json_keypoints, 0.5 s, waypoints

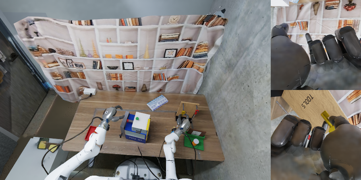R 614 -382 206, 96 2 -28, -2 100 0, 6, tips -47 -149 232, -47 -162 232, -21 -135 138, -1 -137 134, 13 -143 127. L 507 148 382, 40 -58 -71, 90 38 20, 46, tips -69 137 220, -68 194 220, -33 154 123, -15 157 118, 1 164 112. Camera -62 9 1343, 64 3 -77, 4 -100 -1
{"right": {"points": [498.7, -383.6, 240.0, 614.1, -394.4, 206.4, 613.7, -368.8, 206.4], "thumb": [-47.1, -149.0, 232.4], "index": [-46.7, -162.0, 231.6], "middle": [-20.7, -135.0, 138.2], "ring": [-0.7, -136.7, 133.8], "little": [13.4, -142.8, 127.1]}, "left": {"points": [459.3, 217.2, 467.1, 537.2, 160.7, 388.2, 477.7, 135.6, 374.9], "thumb": [-68.7, 137.5, 219.7], "index": [-67.9, 193.6, 219.7], "middle": [-32.7, 154.0, 123.4], "ring": [-14.6, 157.3, 117.7], "little": [1.1, 163.8, 112.4]}}

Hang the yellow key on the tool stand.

{"right": {"points": [513.9, -386.7, 240.4, 629.4, -394.0, 207.1, 629.0, -374.0, 207.1]}, "left": {"points": [458.6, 217.4, 467.8, 537.6, 161.4, 389.3, 476.1, 135.4, 375.5], "thumb": [-68.7, 137.6, 219.7], "index": [-67.5, 192.9, 219.6]}}
